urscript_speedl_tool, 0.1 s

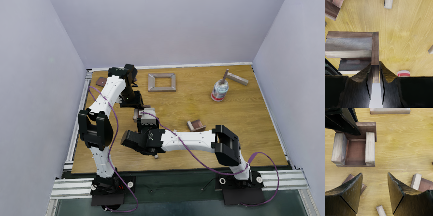R -81 792 412, -2 35 94, 100 2 1, 41. L -127 802 509, 10 100 -1, -2 2 100, 9. Camera 970, -2 85 53, 100 2 0

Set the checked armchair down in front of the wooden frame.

speedl(in_tool([0.009, -0.027, 0.031, 0.00, 0.00, 0.00]), a=5) # right
rq_move(132) # right
speedl(in_tool([0.004, 0.003, -0.009, 0.00, 0.00, 0.00]), a=5) # left
rq_move(243) # left
